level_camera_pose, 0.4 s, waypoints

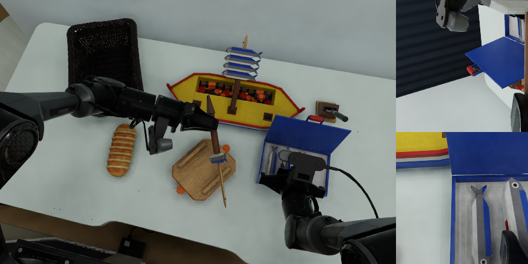R 217 739 190, 11 74 66, 97 5 -23, 19. L 28 612 256, 93 34 -16, -30 93 21, 14. Camera 823, 0 93 37, 100 0 0
R554685297511574566597505477019 L507653314593534484470593521014

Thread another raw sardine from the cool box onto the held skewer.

R545677287497587549591522466008 L506654314592535484469592522000
